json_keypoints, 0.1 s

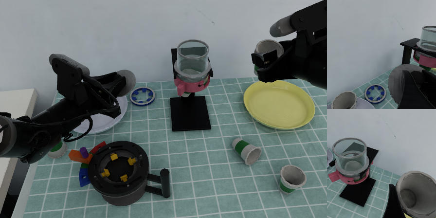R 460 -137 261, 85 34 -41, 42 -90 11, 51. L 468 172 196, 79 -61 -8, -61 -79 1, 19. Camera 17 49 586, 68 4 -73, 1 -100 -4
{"right": {"points": [358.3, -177.9, 310.0, 444.8, -104.7, 256.8, 474.7, -168.8, 264.9]}, "left": {"points": [373.2, 245.3, 205.1, 455.7, 156.5, 196.1, 479.4, 186.9, 195.6]}}

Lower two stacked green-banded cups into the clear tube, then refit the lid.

{"right": {"points": [378.5, -127.7, 363.2, 467.8, -59.9, 310.7, 493.7, -114.1, 320.0]}, "left": {"points": [373.2, 245.2, 205.2, 459.7, 161.7, 196.1, 475.3, 181.7, 195.8]}}
